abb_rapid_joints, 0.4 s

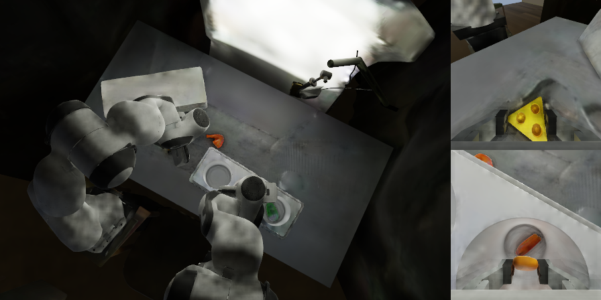R joints 0 -5 12 -171 4 167 27, 309 -188 107, 0 1 -100, 44 -90 0, 29. L joints -20 26 2 -141 19 136 -126, 338 169 16, -39 38 -84, 70 71 0, 44. Camera 212 -154 1340, 16 9 -98, 48 -88 0
T_ROB_R: MoveAbsJ [0.4,-4.5,12.3,-171.1,4.5,167.1,26.7], vmax, fine, tool0;
T_ROB_R: g_MoveTo 28.6;
T_ROB_L: MoveAbsJ [-19.9,26.4,1.7,-141.4,19.1,136.2,-126.2], vmax, fine, tool0;
T_ROB_L: g_MoveTo 44.3;

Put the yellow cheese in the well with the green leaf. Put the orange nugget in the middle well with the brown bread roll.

T_ROB_R: MoveAbsJ [-0.4,-2.8,12.9,-170.1,2.3,167.3,29.1], vmax, fine, tool0;
T_ROB_R: g_MoveTo 43.6;
T_ROB_L: g_MoveTo 38.8;
